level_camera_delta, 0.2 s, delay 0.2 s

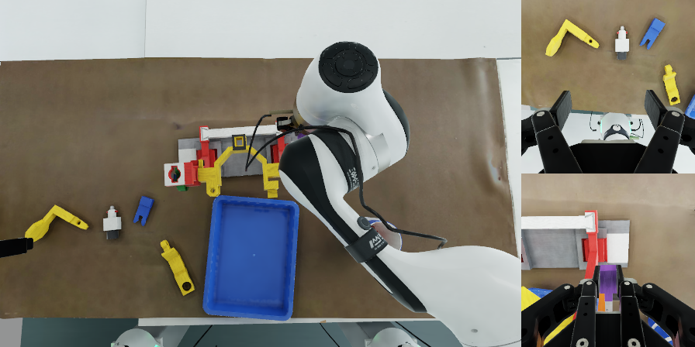R 97 656 181, -2 100 5, 100 2 6, 22. L -482 550 -74, 0 100 0, 100 0 9, 81. Camera 858, 0 99 12, 100 0 0

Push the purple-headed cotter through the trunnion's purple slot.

R508496495493499497478 L500500500500500500501
